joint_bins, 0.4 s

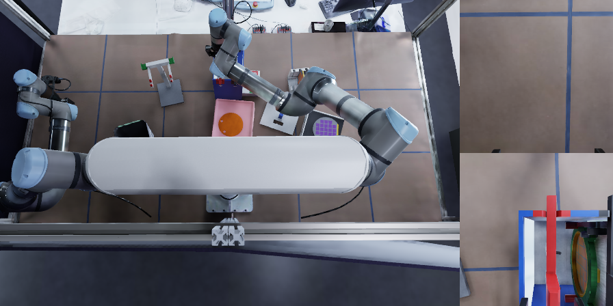R joints 48 -13 60 -103 121 55, 647 35 298, 0 0 -100, -5 -100 0, 49. L joints -93 -81 -100 -83 -134 7, 407 855 233, -7 3 -100, 0 -100 -3, 88. Camera -141 -15 1607, 21 1 -98, -1 -100 -1

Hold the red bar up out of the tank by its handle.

128 127 128 129 128 128 141 128 128 128 128 128 128 255
